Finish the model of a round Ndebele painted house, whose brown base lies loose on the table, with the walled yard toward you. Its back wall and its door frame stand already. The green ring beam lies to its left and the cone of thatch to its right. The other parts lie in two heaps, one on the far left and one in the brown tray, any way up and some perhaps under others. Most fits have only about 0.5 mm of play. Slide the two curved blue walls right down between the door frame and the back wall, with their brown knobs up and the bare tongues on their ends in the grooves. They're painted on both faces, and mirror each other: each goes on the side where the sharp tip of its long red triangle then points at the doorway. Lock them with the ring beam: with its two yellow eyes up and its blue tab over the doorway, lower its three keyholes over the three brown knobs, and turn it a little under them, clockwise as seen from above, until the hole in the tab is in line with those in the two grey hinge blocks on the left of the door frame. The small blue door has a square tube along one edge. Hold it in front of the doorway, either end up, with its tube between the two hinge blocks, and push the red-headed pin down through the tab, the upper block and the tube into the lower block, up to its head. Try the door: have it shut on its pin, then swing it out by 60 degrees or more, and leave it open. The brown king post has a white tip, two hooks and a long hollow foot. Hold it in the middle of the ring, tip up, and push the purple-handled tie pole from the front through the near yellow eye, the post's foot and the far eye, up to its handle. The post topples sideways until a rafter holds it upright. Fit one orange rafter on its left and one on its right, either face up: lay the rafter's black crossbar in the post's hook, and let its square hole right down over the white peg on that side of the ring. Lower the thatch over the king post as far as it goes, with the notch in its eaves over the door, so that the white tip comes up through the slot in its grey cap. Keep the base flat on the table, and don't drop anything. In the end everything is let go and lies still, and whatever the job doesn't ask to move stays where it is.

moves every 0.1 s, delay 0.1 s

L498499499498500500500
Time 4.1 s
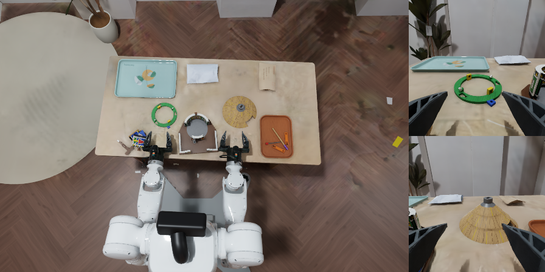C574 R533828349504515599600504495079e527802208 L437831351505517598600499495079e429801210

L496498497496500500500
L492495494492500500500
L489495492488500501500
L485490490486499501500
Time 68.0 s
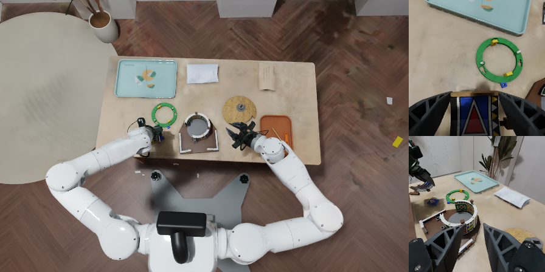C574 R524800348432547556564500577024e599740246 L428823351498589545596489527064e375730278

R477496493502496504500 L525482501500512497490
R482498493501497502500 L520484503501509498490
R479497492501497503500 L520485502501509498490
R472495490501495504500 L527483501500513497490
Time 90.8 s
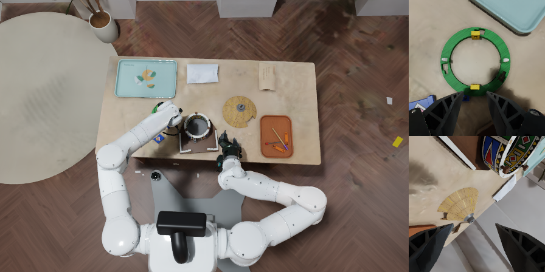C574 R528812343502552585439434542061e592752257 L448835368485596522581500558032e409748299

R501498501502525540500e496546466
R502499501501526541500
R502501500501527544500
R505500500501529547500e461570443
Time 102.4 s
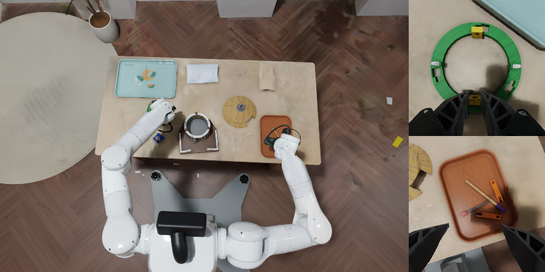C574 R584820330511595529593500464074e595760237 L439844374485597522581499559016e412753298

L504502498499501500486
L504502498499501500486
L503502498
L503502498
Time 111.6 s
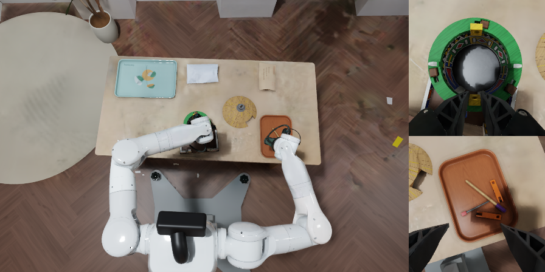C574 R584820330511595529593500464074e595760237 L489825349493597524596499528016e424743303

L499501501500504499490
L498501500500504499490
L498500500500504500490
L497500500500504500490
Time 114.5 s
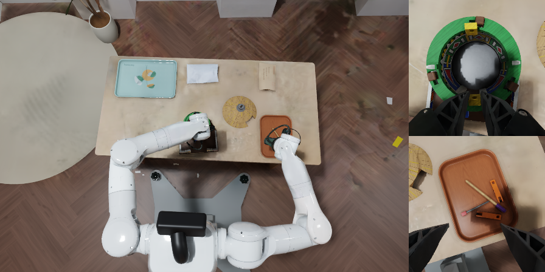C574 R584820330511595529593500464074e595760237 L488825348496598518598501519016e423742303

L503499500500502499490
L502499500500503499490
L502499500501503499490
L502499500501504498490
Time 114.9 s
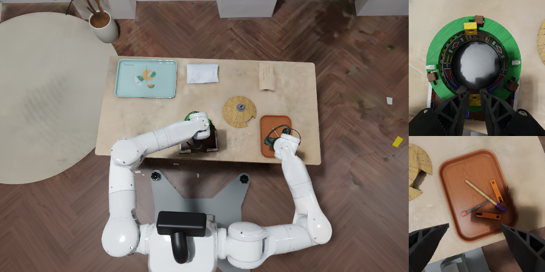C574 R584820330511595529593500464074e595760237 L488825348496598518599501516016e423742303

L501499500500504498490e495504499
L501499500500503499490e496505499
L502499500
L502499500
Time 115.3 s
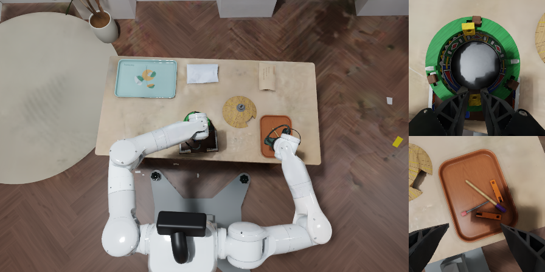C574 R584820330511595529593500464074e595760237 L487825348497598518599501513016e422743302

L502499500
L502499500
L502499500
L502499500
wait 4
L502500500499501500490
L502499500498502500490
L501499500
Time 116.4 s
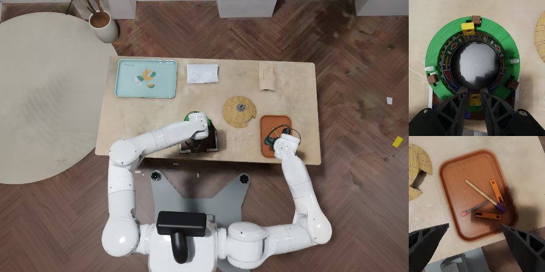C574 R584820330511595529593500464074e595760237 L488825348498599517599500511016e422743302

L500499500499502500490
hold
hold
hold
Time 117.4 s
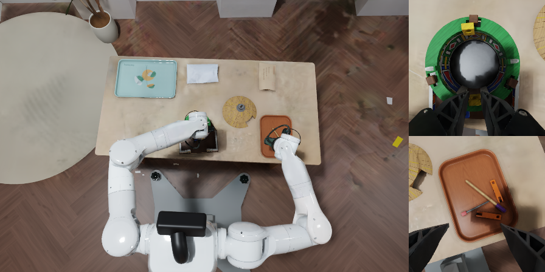C574 R584820330511595529593500464074e595760237 L488825348498599516600501508016e422743302

hold
hold
hold
hold
hold
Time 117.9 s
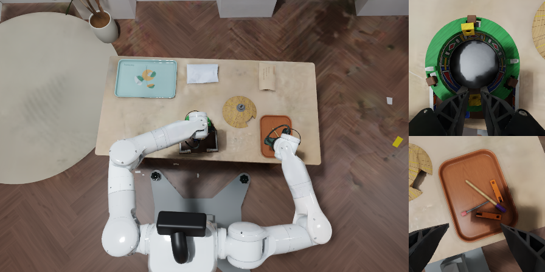C574 R584820330511595529593500464074e595760237 L488825348498599516600501506016e422743302

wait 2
L500500500500501500490
L499501500501502500490
hold
L499500500500502500490
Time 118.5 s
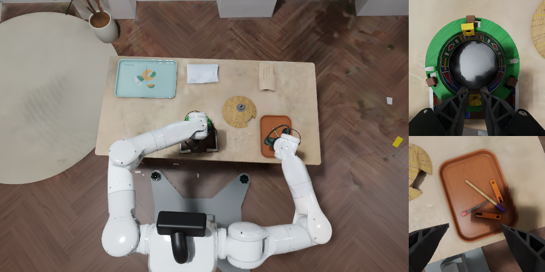C574 R584820330511595529593500464074e595760237 L488825348499599517600500504016e422743302

hold
hold
hold
hold
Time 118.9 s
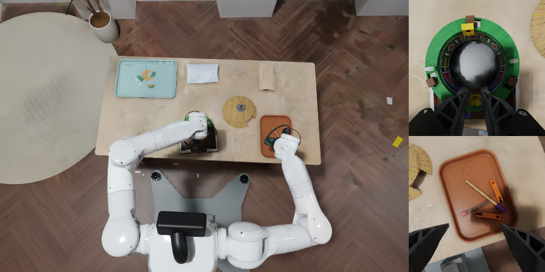C574 R584820330511595529593500464074e595760237 L488825348499599516600500503016e421743302

L499500500501502500490
L498500500501503500490
L498500500500503500490
L499500500500504500490
L498500500500504500490
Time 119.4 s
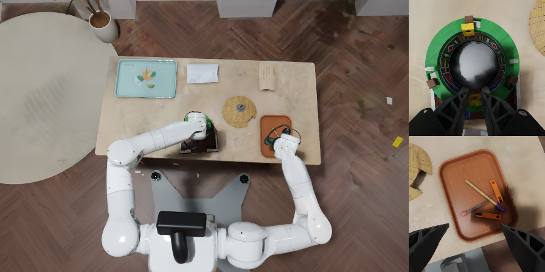C574 R584820330511595529593500464074e595760237 L487825348500599517600500499016e420743302

L498500500500504500490
hold
hold
hold
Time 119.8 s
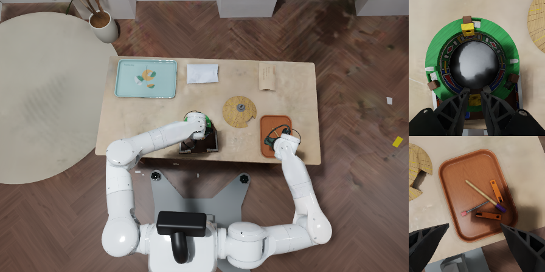C574 R584820330511595529593500464074e595761237 L487825348500599517600500496016e420742302

hold
R500501500499499499500 L500500500501500500514
R499501500499498499500
R498502500498496498500e503491505
R499502500497494497500e503488508 L499500500500500501495
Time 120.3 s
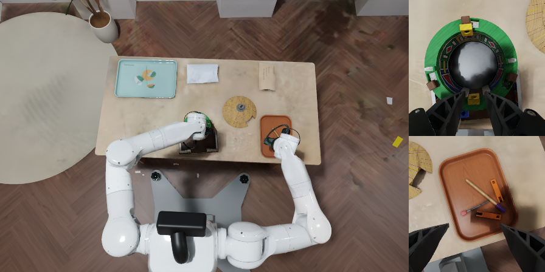C574 R583821330511595528594499467074e595760238 L487825347501598517600500495028e419742302

R501502500495492495500 L499495499
R499503501494491495500 L500491498
R496504502494490496496 L499487498501502500505
R496504502494489495500e503480517 L497485498502503501505
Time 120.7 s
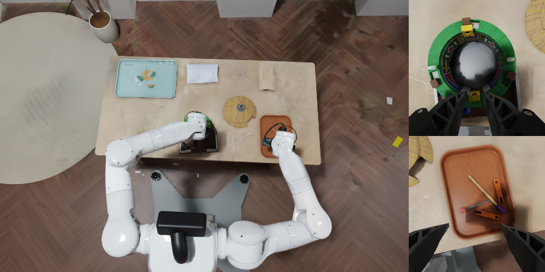C574 R583822330513597522597491479073e595757243 L487822347500598518600501494025e419741302

R498504502493489494495 L494488498504507503500
R502503501493489493500 L493492497506510505500
R502503501493489493495 L489499498507513507500
R502503500493489493495 L488503498508515507500
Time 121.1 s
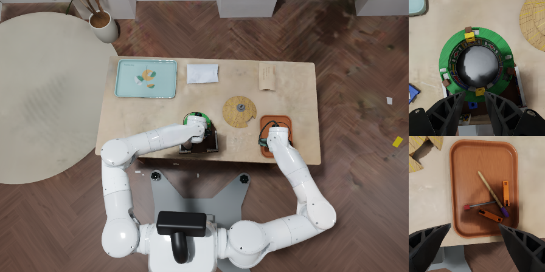C574 R581824331516597515599484496067e596746251 L484818347497596526598508481027e416738302

R502502501493489493495 L487505498508515508500e493489499
R502502501493488493495 L487505497507515508500e494488499
R503502501493488492495 L486504498507515509500
R503502501493489492495 L486505498507515510500
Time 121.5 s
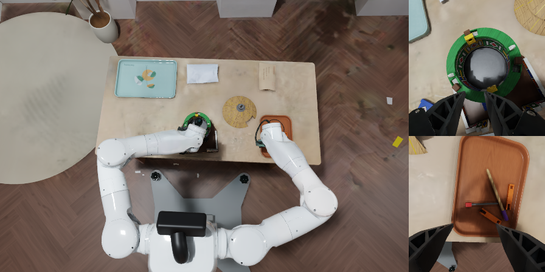C574 R579826331522597509596477514060e593733261 L479820347493592538590522462027e413735301

R502502501494489493495 L488506497506515510500
R503502501494489493495 L487505497505515509500
R502503501493489493495e479477524 L487505497504514510500
R502502501493489493495e477479524 L487505497504514510500
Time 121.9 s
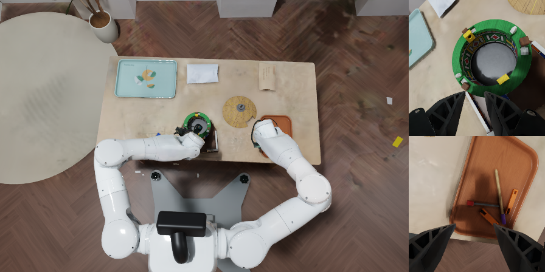C574 R578828332527596505592473530053e587725269 L474821346491588547578536448027e411733301

R503501502493489492495 L488505498504515511500
R502502502494489493500 L487505497503514511500
R501502502494489493495 L487505497502513511500
R501502501493489493495e475488519 L487505497501513511500
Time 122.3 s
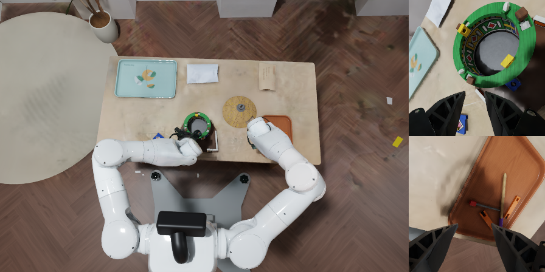C574 R577829332534594501583469547047e579720277 L470823346488583554559550436027e410732301

R501502502493489493495 L487505498500513511496
R503501502494489493500 L487505498500513511500
R501502501494489494495 L487504499499513512500e509481502
R500503501493489494495e472493516 L486505498498512512500e514476502
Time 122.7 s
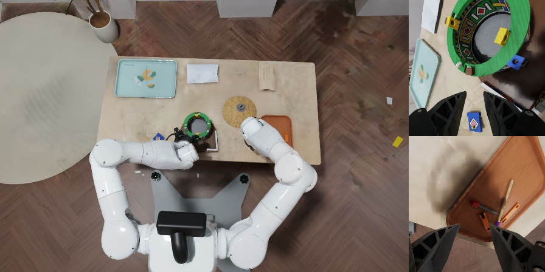C574 R576831333541591499571468562041e570717284 L464825345486581557537558427024e410729301

R501503501493489493495e468493517 L488502500499513513500
R504500503494489492495 L488504498497513513500
R502501503494489493495 L489504497496513512500e517479501
R500503503494489493495e469498512 L489504498496512512500e523475500
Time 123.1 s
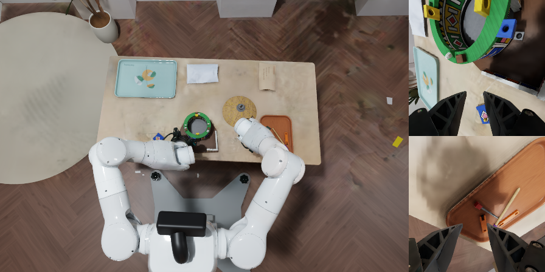C574 R575832334550587497556471578033e558716290 L459828344482581556510558419024e415721301

R500503502494489493495e465498512 L488502501495512513500
R503500503494489493500 L487503500494512513500
R503501502494489493495 L487503500494512512500e527478497
R501502503494489493500e468503508 L488504499493511512500e535476496
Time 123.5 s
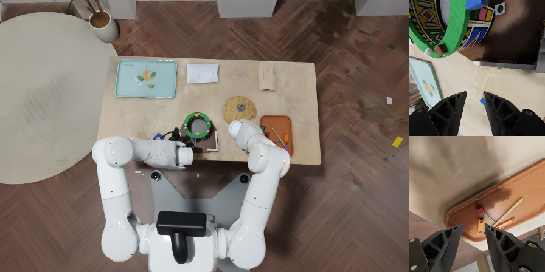C574 R574834334556583497542474587028e548716294 L454829344477582552489551415024e422715301

R499503502494489494500e464503507 L487501503493511513500
R502500504494489493500 L487502502492511512500
R502501503494489493500 L487502501491511512500e535485493
R500502504495489493500 L487503501490510512500e538487492
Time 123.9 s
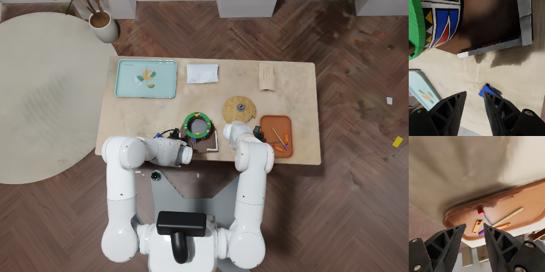C574 R573836335562579499526481595025e537718297 L449831343471584546468536413024e434708299

R499502503494489494500e473508502 L487501503490510512500
R499502503494489494500e471508502 L487502502489510511500
R501500505495488493500 L488503501488510511500
R501502504494489493500 L487503501488509511500
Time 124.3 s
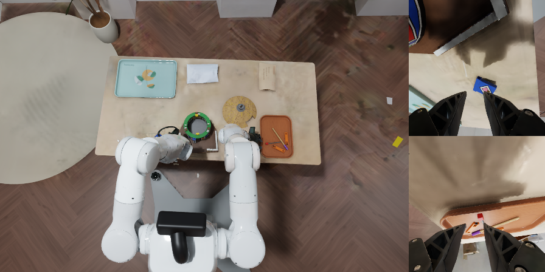C574 R572837335567574503509488599025e527721298 L444832342463586535451514414024e445705296

R500502503495491494500 L489503501489509509500
R500501503497492496500 L491503500490507507500e500507503
R500499503497494497500 L492503500492506506500e496507504
R501499502498497497500 L498504499495502502500
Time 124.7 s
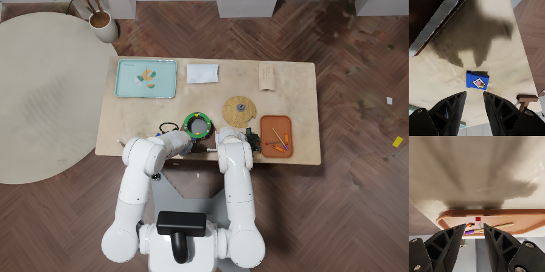C574 R571839336571570506496495600025e522724298 L439833343456586527441494420024e450707296

R501499503499497497500 L497503498495503503500
R501499504499495497500 L494503499493505505500
R501499503499496498500 L495503499493504505500e497507504
R501499502499497498500 L497503500495503503500e493507505
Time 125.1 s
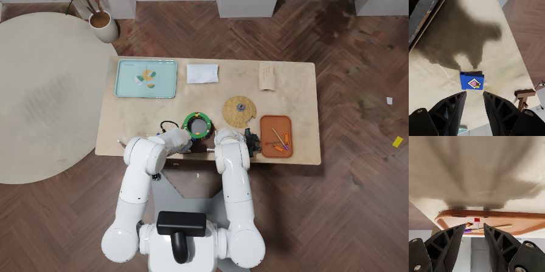C574 R571839336573568508491499600025e520725298 L437834342452585521438484424024e450708296

R501499502499497498500 L499504499496502501500
R501499502 L499502498497502501500
R502498502
R502498502
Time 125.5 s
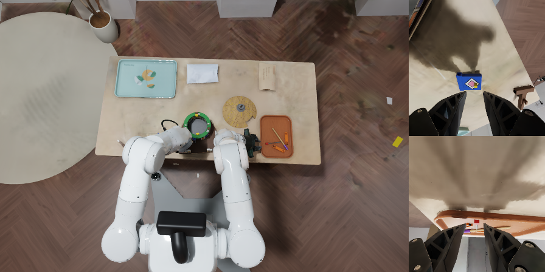C574 R570839336573568508488500599025e519726298 L436834342451585519436479426024e448710297

R501498502
R501498502
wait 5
R502501501 L499502500
R504503501 L498504501
R507507501 L497507502
R510509500 L496508503
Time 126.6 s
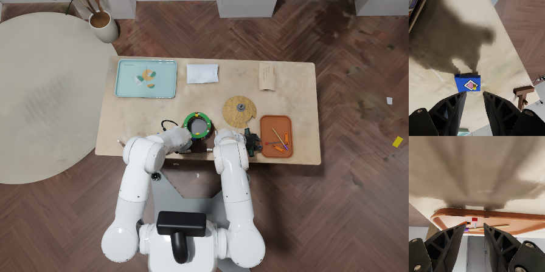C574 R572839337574567509488500599025e520726298 L436836342450585518436478427024e448711298

R511509500500501500500 L494510503501499499500e488510506
R509509500 L494510504e486510506
R507508500 L494509502
R506507499 L496507502
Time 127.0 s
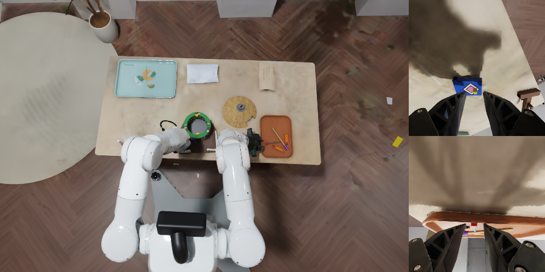C574 R576843338574567509488500599025e522730298 L434840343451585519435479427024e446715300

R506506499 L495506502
R506506499 L495506503
R504504500 L496503503
R503504499 L496503502
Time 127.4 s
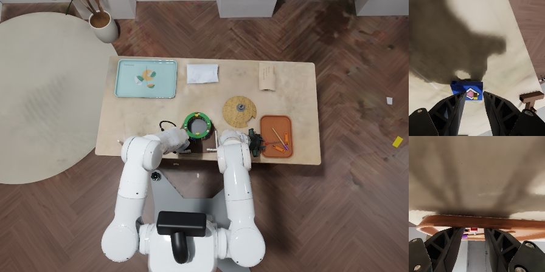C574 R577844338574567509488500599025e523732298 L433842343451585519436479426024e445717300

R504504499 L496503502
R503503498500501500475 L496502501500499500477
R502501499500501500475 L498501502501499500477
R500501499500501501489 L499501501500499499490
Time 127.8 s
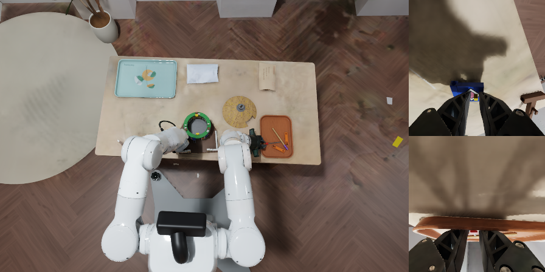C574 R578845338574567509488499599010e523732299 L432842344450585519436479426008e445717300

R500502499499500501492 Le494501501
R500502499499500500492
R500501499500501500492
R500501498
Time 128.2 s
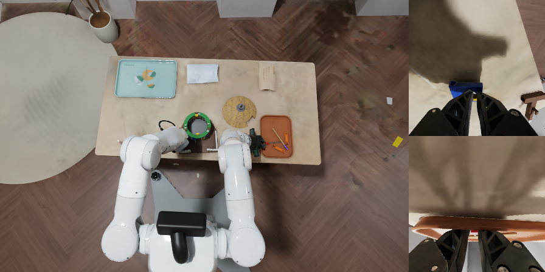C574 R579845338574567509489500599009e524733299 L432842344451585519436479426005e444717301

hold
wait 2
L500497499
L500494499
L501489500501498499497
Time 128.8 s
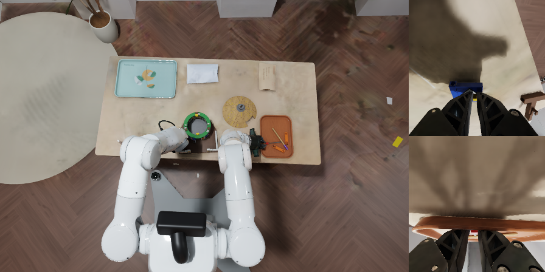C574 R579845338574567509489499599009e524733299 L432842343451585518436479426005e443716300

L502485501502497498497
L506484500504494495497
L509485500505492493497
R500499500 L512488499506490491497
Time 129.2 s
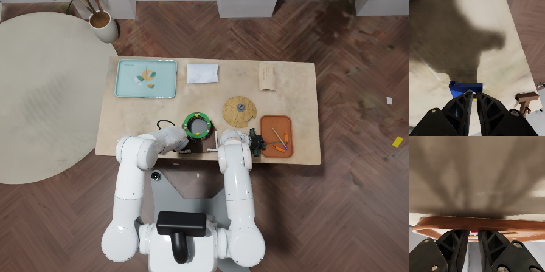C574 R579845338574567509489499599009e524733299 L434838343454587518440485421005e441712300

R500497500 L513492498507489490497
R499493500 L514494497507488489497
R498489501500499501492 L515494497507488489497
R495485503500499502492 L515494498507488489497
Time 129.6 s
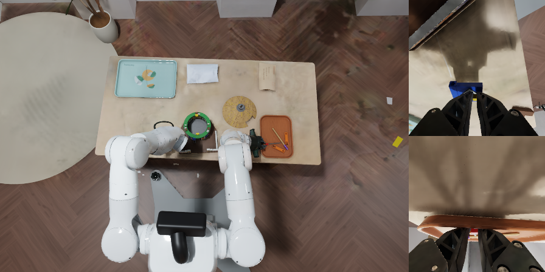C574 R578844337573567508489500599009e524731298 L439835342464591520454501411005e433709299

R492482504499499503492 L515495497507488489497
R487479505499498505492 L515495497507488489497e471503499
R484477506499497506492 L515495496507488489497
R480478505498497508492 L516497495506488488497
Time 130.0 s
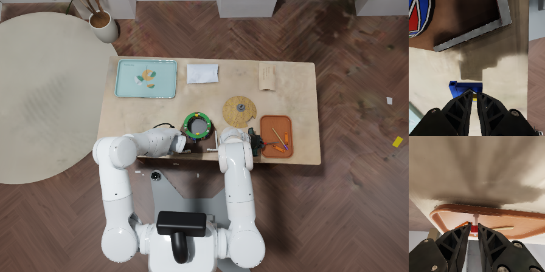C574 R573837337567574507487503599009e524721297 L445833341475594525474519405005e422709299

R477479505497497509491e507470493 L516497495506488488497
R476479505497497510491e509471493 L515497496507488489497e483505498
R475481504498498511491 L516497495507488489496e488504498
R475481505498497510491 L515497496507489489496
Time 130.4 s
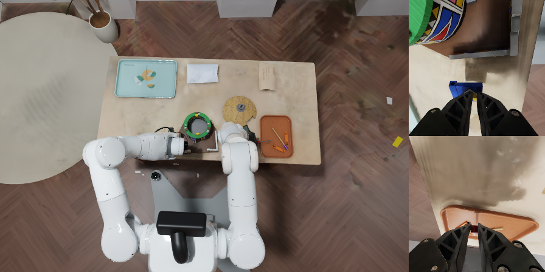C574 R564831337557582505483506598009e525711295 L451833339485594531494530405005e414712299

R475482505497497510491 L515497496506489489496
R476482505497497511491 L515498495506488489496
R476483505497497511491 L516498496507488488496e493505499
R476483504497497510491 L516498495506488488496e497503500
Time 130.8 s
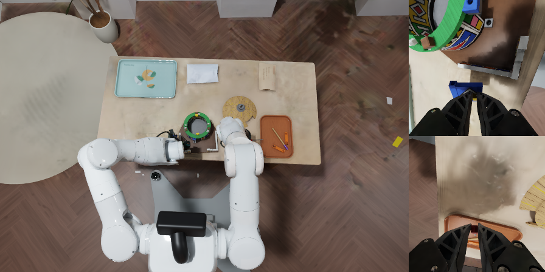C574 R553825338542591502477508597009e528703292 L456832338494592538516539409005e408717298

R476484505498497510491 L514497497507489490496
R476485505498498510491e515489494 L516498497507489489496
R476485504497498511491e516492495 L515499495506489489496
R474486505497497512491 L515498496506489488496
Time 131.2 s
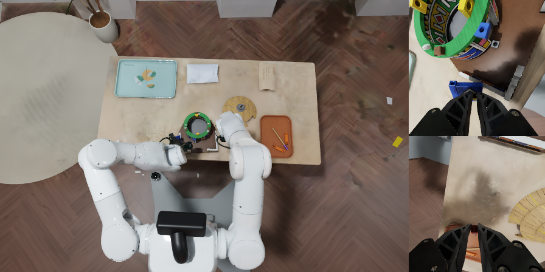C574 R540820338525597497471510595009e532698289 L463831336501588548541544420005e406722298

R475486506498497510491 L516498496507488488496
R475487505497498510491 L515499496507488489496
R475487505497498511491 L516499495506489489496
R476487506498498511491 L516499495506489489496
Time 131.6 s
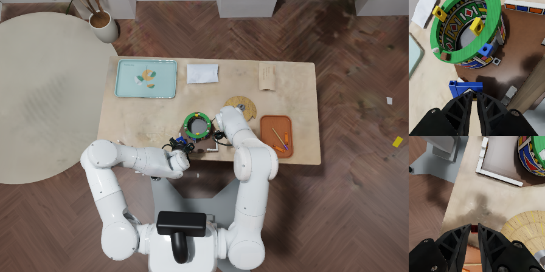C574 R529815338509599492466511593009e536696288 L468831335505582558561543434005e405729299

R476487505498497511491 L517499495507489488496
R475488505497497510491 L518500494507489488496e503526501
R476489505497498510491e512507502 L518500495506489489496e506526501
R475491505497498511491e513509503 L519500495506489488496
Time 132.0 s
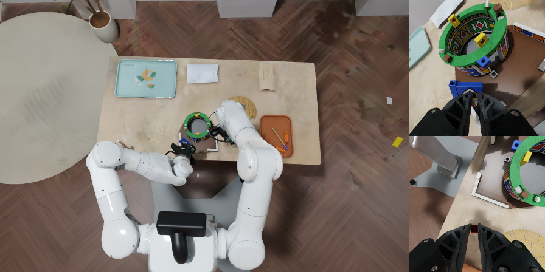C574 R520811339495599487461510591009e539697288 L472831334506575566577539449005e406737299

R475492504497498512491 L519499497507489488496
R474492504497497511491 L517501496507489489496
R475492504496498510491 L517500496507489489496
R475493504497498510491 L518501496507489489496
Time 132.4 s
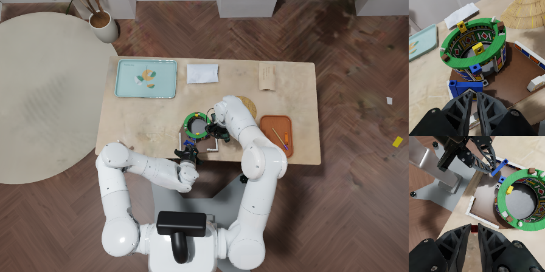C574 R507808339478595480455508589009e542701290 L479831332504566575591528470005e412747300

R476494504497498511491 L518500497507489488496
R476494503496498511491 L517501497507489488496e524515501
R476495504497498511491 L517501497507488489496e544492509
R475496503497497511491 L517501498508489490496
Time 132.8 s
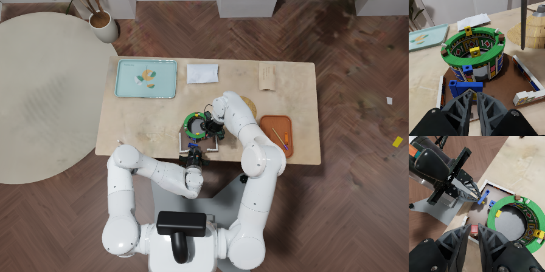C574 R498805339465590474451506587009e543706292 L484832330501560580598515488005e421752300

R477497503497498510491e503521507 L516497503509492491496
R486498503498499505491e503515505 L510493508508497496496e536481500
R488498503498499505491 L506500507504497497497
R487498503498499506491 L508501508504496496497
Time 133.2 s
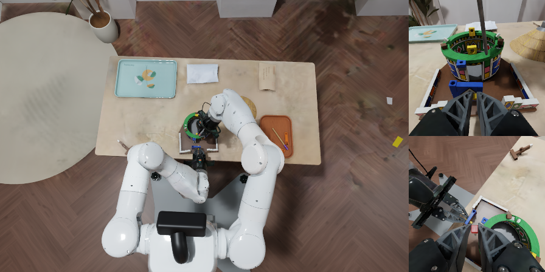C574 R489804340454583469447503585009e544713294 L488833330496553585600505501005e443743302

R487500502499499505491 L507502506503496496497
R493500502 L506500504502499497497
R494500502499500502491 L504501505
R494499502499500502491 L504502506501500499496
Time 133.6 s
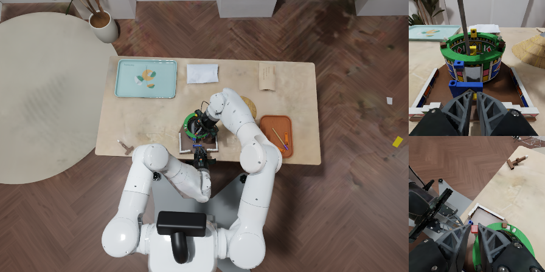C574 R486803340450580467446501584009e543716295 L489834331495551586600501505005e446743301

R493500502499499502491 L503503508502499499496
R494500502499499502491 L503503507
R495501502500500502491 L504502506
R495500501500500502491 L504502506
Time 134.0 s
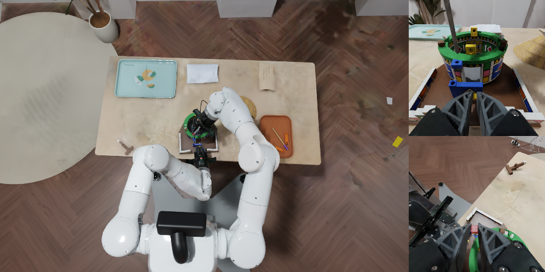C574 R483803340447577465445501584009e542718296 L490836334494550586600500507005e446745301

R497499501 L502501505
L501499503
R500500502 L501498503
L501498503
